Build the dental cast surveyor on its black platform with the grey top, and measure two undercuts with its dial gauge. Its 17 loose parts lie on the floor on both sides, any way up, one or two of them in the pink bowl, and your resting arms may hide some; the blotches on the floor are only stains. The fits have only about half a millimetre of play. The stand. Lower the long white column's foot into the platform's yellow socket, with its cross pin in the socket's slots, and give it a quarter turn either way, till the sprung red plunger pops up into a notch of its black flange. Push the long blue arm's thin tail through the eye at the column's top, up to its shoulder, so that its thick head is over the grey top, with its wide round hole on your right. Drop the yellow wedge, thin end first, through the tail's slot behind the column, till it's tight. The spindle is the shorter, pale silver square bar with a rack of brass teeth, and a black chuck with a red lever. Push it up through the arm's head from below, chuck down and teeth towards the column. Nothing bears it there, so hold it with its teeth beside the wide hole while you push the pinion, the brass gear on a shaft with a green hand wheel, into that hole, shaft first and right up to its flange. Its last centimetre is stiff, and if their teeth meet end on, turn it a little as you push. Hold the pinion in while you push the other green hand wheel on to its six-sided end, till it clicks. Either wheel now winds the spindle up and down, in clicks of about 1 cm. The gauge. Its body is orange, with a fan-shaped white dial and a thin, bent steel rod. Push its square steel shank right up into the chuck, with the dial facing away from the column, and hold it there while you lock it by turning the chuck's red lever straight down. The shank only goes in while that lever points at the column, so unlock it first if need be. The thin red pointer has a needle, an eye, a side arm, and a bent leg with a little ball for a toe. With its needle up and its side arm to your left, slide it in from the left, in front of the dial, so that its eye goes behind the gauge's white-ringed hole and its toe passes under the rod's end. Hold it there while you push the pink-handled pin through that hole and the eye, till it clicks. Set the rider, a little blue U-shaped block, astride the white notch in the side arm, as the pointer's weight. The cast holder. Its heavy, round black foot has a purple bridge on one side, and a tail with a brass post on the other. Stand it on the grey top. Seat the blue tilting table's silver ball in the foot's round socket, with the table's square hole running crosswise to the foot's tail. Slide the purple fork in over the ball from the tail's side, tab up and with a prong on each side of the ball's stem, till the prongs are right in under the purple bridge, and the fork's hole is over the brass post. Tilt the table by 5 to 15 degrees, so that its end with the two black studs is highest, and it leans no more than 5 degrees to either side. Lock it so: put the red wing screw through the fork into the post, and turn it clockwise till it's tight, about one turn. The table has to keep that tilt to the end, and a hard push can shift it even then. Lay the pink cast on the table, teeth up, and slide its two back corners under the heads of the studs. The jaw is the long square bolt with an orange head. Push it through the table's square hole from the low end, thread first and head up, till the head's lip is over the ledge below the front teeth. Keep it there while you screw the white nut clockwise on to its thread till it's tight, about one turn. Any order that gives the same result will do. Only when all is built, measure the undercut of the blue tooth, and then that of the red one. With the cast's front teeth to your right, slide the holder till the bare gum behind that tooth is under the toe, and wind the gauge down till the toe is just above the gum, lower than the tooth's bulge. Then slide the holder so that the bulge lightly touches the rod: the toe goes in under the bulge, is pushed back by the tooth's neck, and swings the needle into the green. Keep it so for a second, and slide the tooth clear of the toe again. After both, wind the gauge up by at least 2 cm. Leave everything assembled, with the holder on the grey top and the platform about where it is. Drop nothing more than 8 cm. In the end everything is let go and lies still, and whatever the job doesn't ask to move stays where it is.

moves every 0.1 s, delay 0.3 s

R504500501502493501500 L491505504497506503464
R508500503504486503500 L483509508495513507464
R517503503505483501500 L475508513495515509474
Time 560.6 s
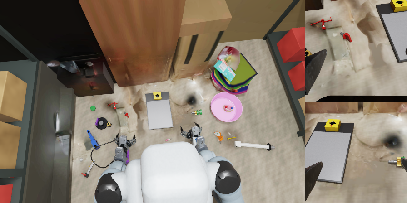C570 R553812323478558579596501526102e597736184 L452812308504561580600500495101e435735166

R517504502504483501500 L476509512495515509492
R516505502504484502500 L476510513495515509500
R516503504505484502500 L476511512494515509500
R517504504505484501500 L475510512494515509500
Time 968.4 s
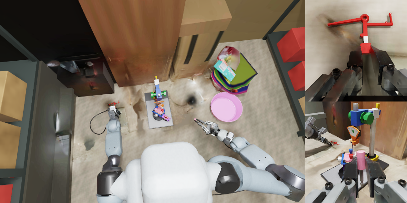C570 R563799326419519556556495583011e644714232 L416864370483572567597500525013e442771240

R470499505506496495490 L507479497503504505490
R463495506507495495490 L510474497504505506490
R476495505504497497490 L506483498502503504490
R475498504507495496490 L511490497504506506490
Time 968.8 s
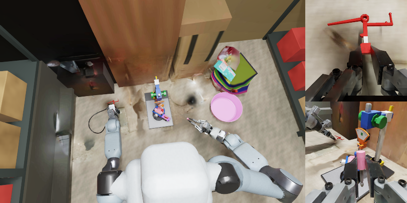C570 R551799328417521552550485585011e640722229 L416856370482570569597502523013e441771235

R469502505511493493490e485525500 L517491496507509511490
R476499505508495496490e487521498 L515497493504507508490
R479498505509495496490 L518497494504507508490
R476502507513493493490 L518490497508510512490
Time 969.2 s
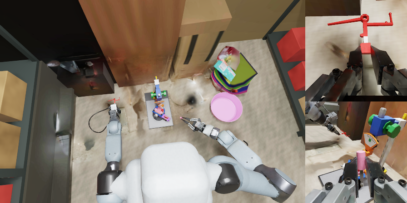C570 R540799329415523548541472587011e637728229 L419849370481564575598510516013e440771229

R473503507514491494490 L524493494508512512490
R475504507515491494490 L523495492507511512490e510500485
R479506507515491493490 L523494493508511513490e514501487
R479505507514491494490 L524496492508510512490
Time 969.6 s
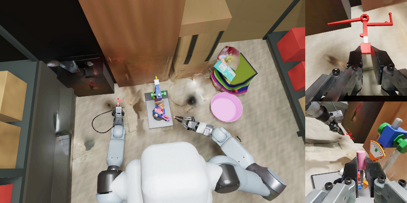C570 R530800331413523543529455584011e631737230 L427845368483554583597524505013e440770224

R482505507514491495490 L520496492507510513490
R483506507515490495490e493510522 L522495493507511513490
R485508507515490495490e495507526 L523494493508511512490e511501493
R487509506514489495490 L523495493507511512490e516502493
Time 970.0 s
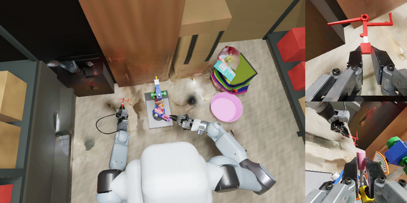C570 R521803334409524535512435575011e626745235 L436842367487540591590543494013e442770220

R488510506514489496490 L520496492507510512490
R488509507514489496490 L517493494508510513490
R491512504513488494490 L522495494508511513490e505501499
R492513504513487494490 L524493495508512512490e510502500
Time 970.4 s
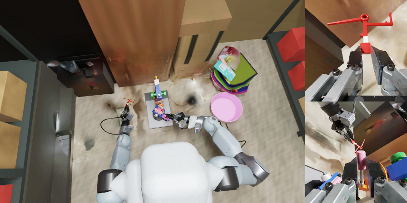C570 R515806336406524526496420559011e623748245 L445839365497527596578561486013e444770218

R493514504513486495490e504479555 L519493495508510511490
R495516505512486494490 L517492495508510513490
R497518506511486493490 L522493495508511513490e501501503
R496516506511486494490 L523491496508511512490e506502503
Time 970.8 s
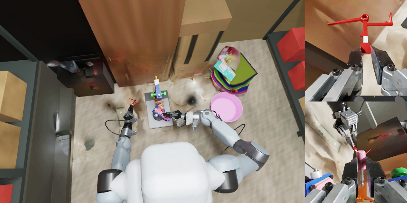C570 R511810339404525515483410540011e625743264 L454835363509515598562576482013e445770218

R497517506511485493490 L519492497508510512490
R499517506510485493490 L518490497509510513490
R500518507510485493490 L521491496508511512490e499501505
R500518508510485493490 L524492495508511512490e504501504
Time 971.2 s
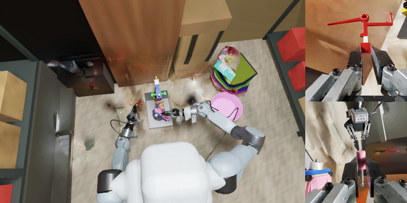C570 R509816341405532500469407519011e622737283 L463832361523507597543589484013e444770219

R500518508509485493490 L520490497509510512490
R501517508509486493490 L519490497508511513490
R502511505506492495490 L519491497507510512490e499500505
R502504503e493486516 L518491497507509509490e507502503
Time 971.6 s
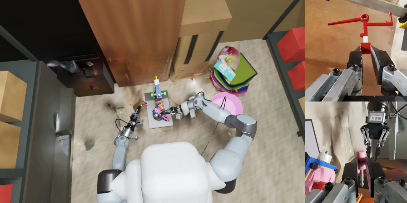C570 R508822344410542485459409496011e614733297 L471829359538501593522597490013e443771221

R502502499e496485514 L512491499506506506490
R503503497 L504495500503503503490
R501501498 L505496499502503503490
L508496498503504504490e508502501
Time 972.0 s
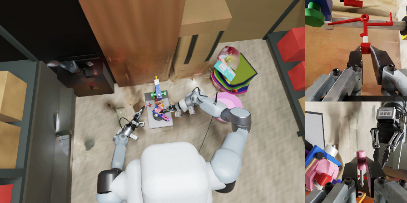C570 R507825346414547480455412486011e608729305 L478826358550499586505600498013e441771223

Re495490510 L508495499504504504490e510502501
Re494488512 L505494501503502503490
R503502498 L505496500502503504490
R502502498 L507496499503504504490
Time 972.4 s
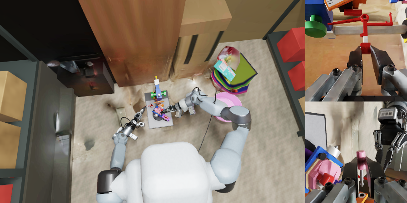C570 R508826346414547480455412486011e608727307 L481825357555499583499600502013e441771224

L506497499502502502490
Re496494506 L503498499e507501500
Re496494506 Le507501499
R502501498
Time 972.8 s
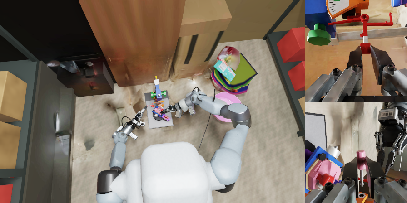C570 R508826346415548479454412486011e607724310 L483824358559499581494600506013e442771224

hold
hold
hold
hold
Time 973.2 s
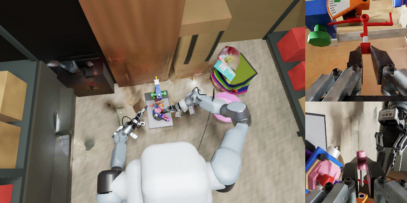C570 R508826346415548479455412486011e606723311 L483823358558499581493600506013e443771224

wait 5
L504501501
L507502502501501500490
L509503503
L505502503
L506501502
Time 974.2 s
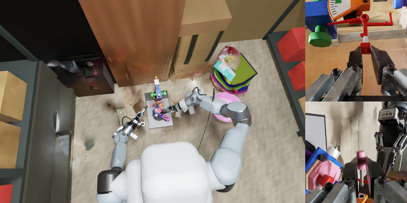C570 R508826346414547479455412486011e606723311 L484823357559498581494600506013e444771224

L506502502e509502504
L508503503500501500490e510502506
L505501504
L502501503
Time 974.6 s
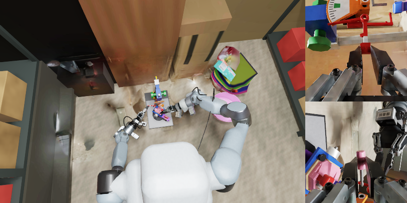C570 R508826346414547479455412486011e606723311 L486824358559498580494600507013e445771226

L501500502
hold
hold
hold
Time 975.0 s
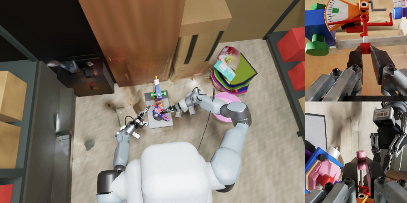C570 R508826346414547479455412486011e606723311 L488825358560498580495600507013e447772227

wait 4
L504501499
L507501498498499501490
L509501499
L508499499
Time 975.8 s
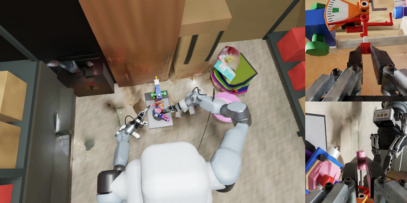C570 R508826346414547479455412486011e606723311 L488825359560498580494600507013e447772227

L506500500
L507500499
L508500499
L507500500
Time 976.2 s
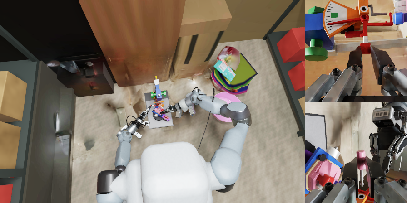C570 R508826346414547479455412486011e606723311 L491825359559499581494600505013e449772226

L504501499
L502501499
hold
hold
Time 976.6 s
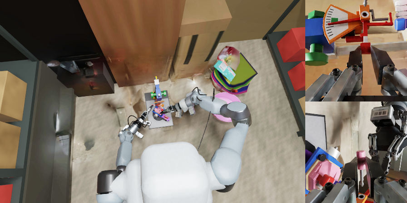C570 R508826346414547479455412486011e606723311 L493825359559499581494600505013e450772226

hold
hold
hold
hold
L499500499500499498490
L498500499500499497490
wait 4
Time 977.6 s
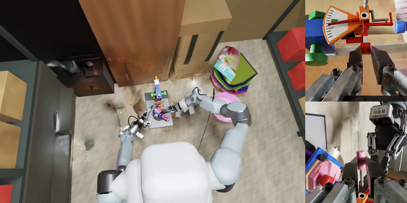C570 R508826346414547479455412486011e606723311 L494825359559498581496600505013e451772226

hold
L500498501498500500490
L500498500496501500490
L500497500
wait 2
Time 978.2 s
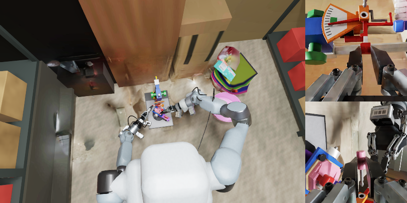C570 R508826346414547479455412486011e606723311 L494825359559500581496600503013e451772226

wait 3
L500502499502500500490
L499502500503500500490
L500503500
hold
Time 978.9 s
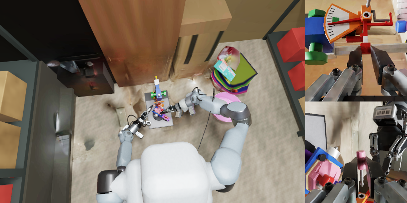C570 R508826346414547479455412486011e606723311 L494824359559500581496600503013e451772225

hold
hold
L501499500500500500490
L501499500498499500490
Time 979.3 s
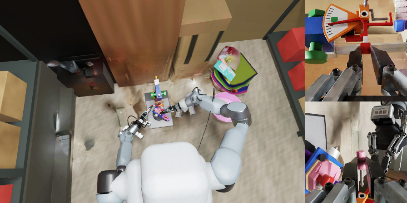C570 R508826346414547479455412486011e606723311 L493825359559499581496600504013e451772226

hold
hold
hold
hold
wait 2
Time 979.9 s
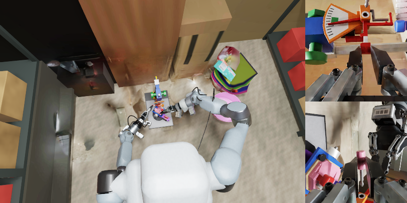C570 R508826346414547479455412486011e606723311 L493825359558500581496600503013e451772225

R500500506499500500490
R500499510
R499500511499500500490
R499499507e488493511
R499500506e488491512
R500502506
R500501506
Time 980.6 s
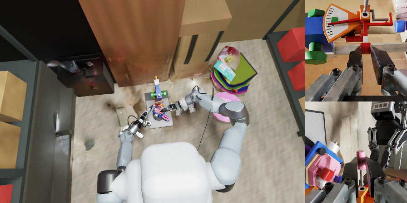C570 R508825349414546479455411488011e603723313 L493825359558500581496600503013e451772225

R499500506
R499500507e488494509
R498500506e488492510
R501501503
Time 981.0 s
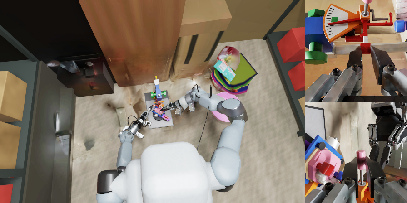C570 R508825351414547479455412488011e600721316 L493825359558500581496600503013e451772225

hold
hold
hold
R500500505500501499490
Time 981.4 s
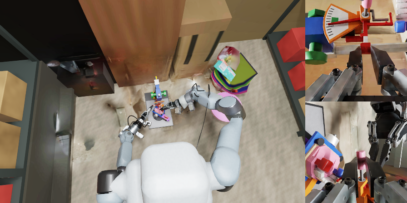C570 R507825352414547478455412488011e597720318 L494825359558500581496600502013e451772225

R500499508
R500499508
R500499508500501500490
R500500509e490494507
R500500507e490493508
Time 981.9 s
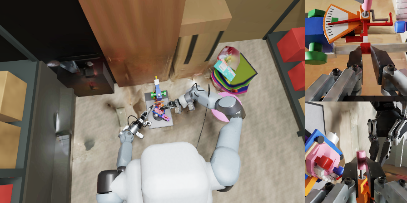C570 R507825353414547479454412488011e596719318 L494825359558500581496600502013e451772225

R501501506
R500500507
R501500506
R501500503
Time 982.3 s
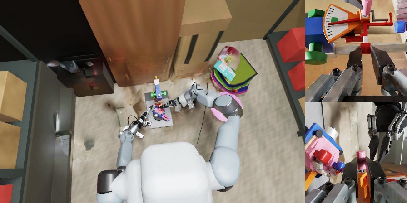C570 R507825356414547479455412489011e593718320 L494825359558500581496600502013e451772225

R501500502
R501500502
R501500502
R501500502
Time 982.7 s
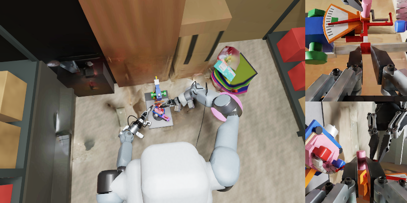C570 R507825357414547479454412489011e592719321 L494825359558500581496600503013e451772225

R501500502
R501500502
R501500502
R501500502
R501500502
R501500502
hold
R501500502500501500514 L500500500500500500514
R501500502500501500511 L500500500500500500510
R500500500500501500508 L500500500500500500507
R496500495
R495498494
R496498495
R496498495
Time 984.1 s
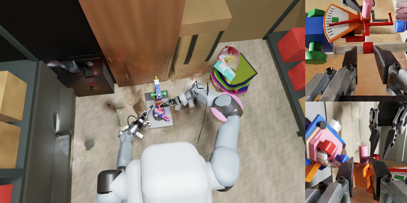C570 R508826358414548481453412489021e593718320 L493825359558500581496600503022e451772225

R496499495
R496499495
R504494497 L494500492
R513489499 L488500484
R516491494496500499500 L480496477498500498500
R513495486493501498500e507484503 L477490475496500495500
R507496483493501498500e503485505 L480490480496499496500
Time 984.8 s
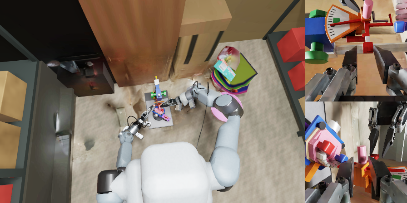C570 R510824359414548482454412489021e594717320 L492825357559500581496600503022e451772223

R499505473490502496500 L482486484493499493500e481492477
R489511465486504495500 L483478486490500489500e477490477
R487510466488502497500 L490483488493502493500
R487509466489502498500e490496506 L490482489494501493500
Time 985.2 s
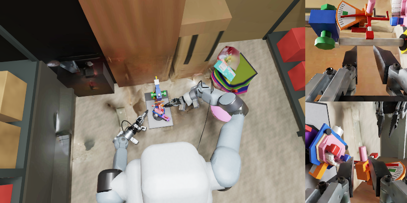C570 R515822357415549481450413497021e597712321 L484822348558501582504600496022e447770214

R487512465486504496500e487495507 L484480488491500490500e481489481
R489512465489501496500 L485483491493499492500e474489485
R488510467489502497500 L490486488493501493500
R486512465486504496500 L489484485490501490500
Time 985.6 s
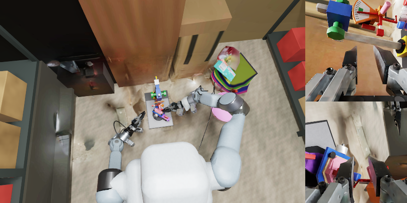C570 R512827347416551480446417516021e597711321 L478814343558503581518597483022e441767206

R488510466488502497500e486500506 L487487489493500493500e473486488
R487510464488501497500e483500507 L486487490493500493500e465483491
R488513463487503495500 L488488486490501490500
R489509468489502496500 L492490488493501492500
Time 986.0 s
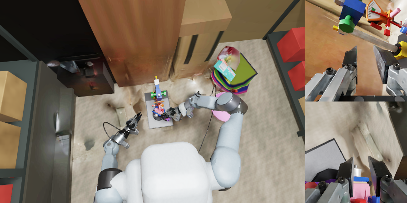C570 R508832337418552477443424532021e595711322 L472808338558505581531591472022e434762200

R488510465488502497500 L489490489493501492500
R486512463486504496500 L485489487490500490500e470480492
R489510465489502497500 L488492489493501493500e474482494
R489509465489502497500 L491495487492502493500
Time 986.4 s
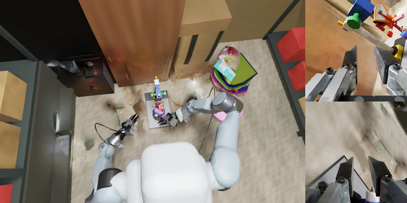C570 R505836327420554474441434546021e590712324 L467803334559506580543582462022e423756196

R487512465486504496500 L488494486490501489500
R488509465488502497500 L488496489492500493500
R489510465488502497500 L489497488492500493500
R488512464487504495500 L486495486490500489500
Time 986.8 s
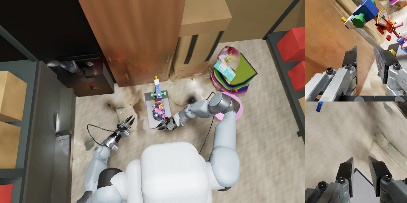C570 R501841318421554471441446560021e587715324 L461799329560508579554569452022e414749194

R489509466489502497500e500515493 L489499489492501492500e494491494
R489508466489502497500e505518491 L490501488492501493500e498494494
R486510468486506496500 L484498487490500489500
R487507471489504498500 L486500489492500493500
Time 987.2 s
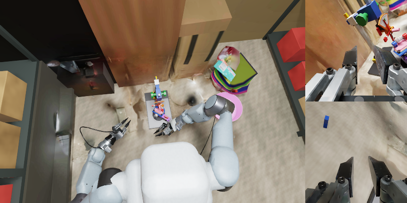C570 R497845306423554466441460571021e583720323 L456796325561509578562555445022e406742192

R488509468490503497500 L487503488492501493500e499495495
R487511467487504496500e503523486 L486503486490501489500e501496493
R488508468489502498500e507522484 L484503491492499493500
R488506475490504498500 L487505491493500494500
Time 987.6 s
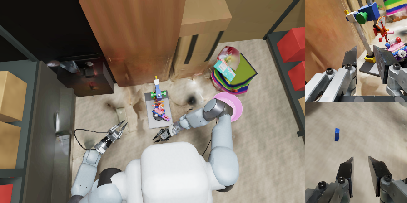C570 R494850297423553464445475580021e583726320 L450795320563510577568540439022e402738191

R488506478491504497500 L490503490493500492500e505501495
R488505475492502498500e503517487 L490506490493500494500e512506492
R490504477493502499500e506517485 L490503493495499495500
R493501487495502500500 L493501497497500497500
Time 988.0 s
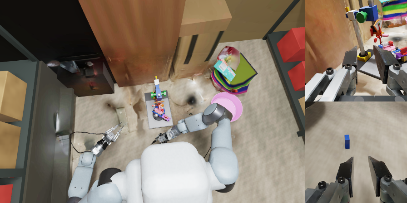C570 R491854287424552460449491585021e584733316 L445795316564511576573523435022e402736189

R495499492 L495503496496500497500e509506497
R495498496 L494503495496500496500e512508495
R495497495e508506492 L492501496497499496500
R495496494e510507491 L492502496496500496500
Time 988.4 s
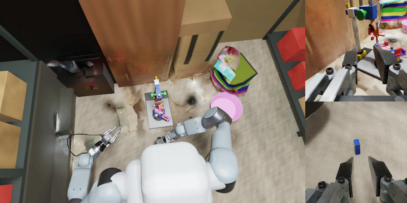C570 R489856282425551458451499587021e585737312 L442796314565512575574514434022e404737188

R496496496 L494502495496501496500
R495496494 L494503495496500497500e510506497
R496497493 L496503495496500497500e514509496
R496497493 L496500499
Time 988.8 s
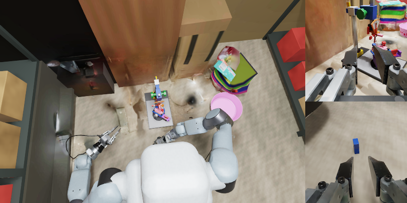C570 R489856282425551458451499587021e587739310 L439797312565511575575506434022e406738187

R496497494e504503496 L497499501
R496497494e504503496
R496497495
R497497494
